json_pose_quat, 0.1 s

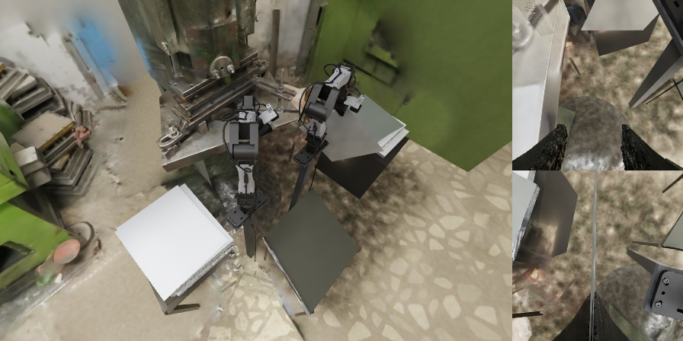R -10 -419 471, -28 -15 -95, -23 97 -9, 1. L 201 -109 449, -9 -68 -73, -95 27 -13, 43. Camera -339 515 1358, 38 -38 -85, -71 -71 0
{"right": {"position": [-0.010, -0.419, 0.471], "rotation": [0.149, 0.106, -0.981, 0.060], "gripper": 0.001}, "left": {"position": [0.201, -0.109, 0.449], "rotation": [0.254, 0.542, -0.755, 0.268], "gripper": 0.043}}

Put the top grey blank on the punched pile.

{"right": {"position": [-0.024, -0.428, 0.486], "rotation": [0.107, 0.016, -0.991, 0.075], "gripper": 0.000}, "left": {"position": [0.197, -0.093, 0.423], "rotation": [0.235, 0.566, -0.760, 0.216], "gripper": 0.044}}
